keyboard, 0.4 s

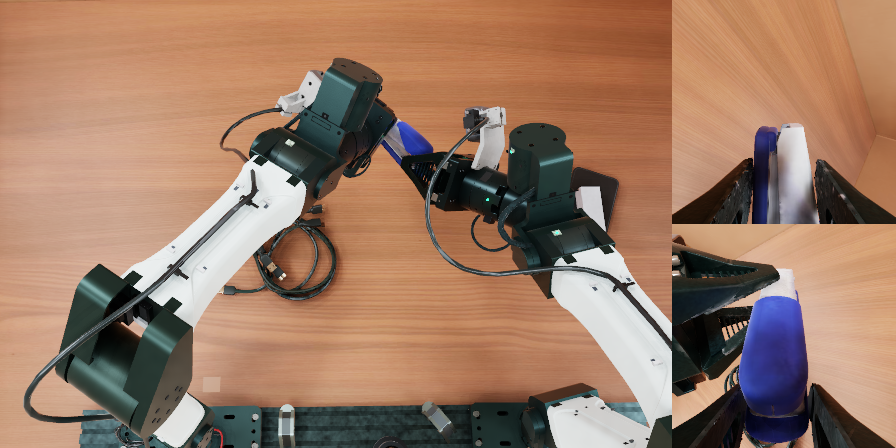R 94 701 319, -70 45 55, 66 70 27, 34. L 39 704 389, 38 70 61, 51 -70 50, 33. Camera 888, -2 95 32, 100 2 0

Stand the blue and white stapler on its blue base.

R> f1 x34
